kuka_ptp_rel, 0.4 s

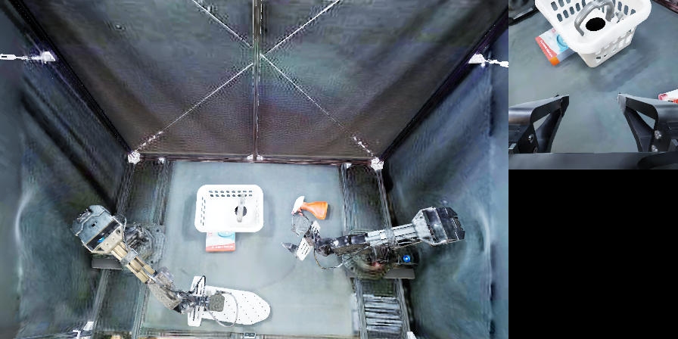R joints 8 -23 56 -62 26 95, 37 -136 136, 30 67 -68, 84 -53 -15, 62. L joints -39 0 31 23 44 -53, -197 145 99, 2 -39 -92, 100 -2 3, 10. Camera -220 -7 1244, 44 1 -90, 3 -100 1

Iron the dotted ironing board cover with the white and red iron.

L: PTP_REL {A1 1.39, A2 1.68, A3 -0.20, A4 -1.10, A5 -2.74, A6 3.80}
L: GRIP(0.0)
